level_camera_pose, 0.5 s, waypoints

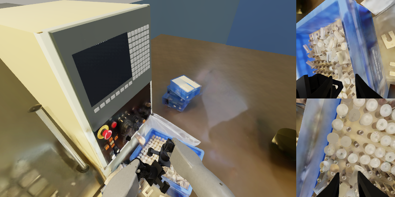R 57 875 420, -24 97 5, 22 0 98, 25. L 54 817 327, 56 81 19, -61 55 -58, 32. Base. Camera 1049, -2 65 76, 100 3 0
R514719355476597505522500598025 L513704332556581519439555442032 B500500500

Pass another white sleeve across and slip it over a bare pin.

R524718355477597512542498591024 L512705331556581519439555442032
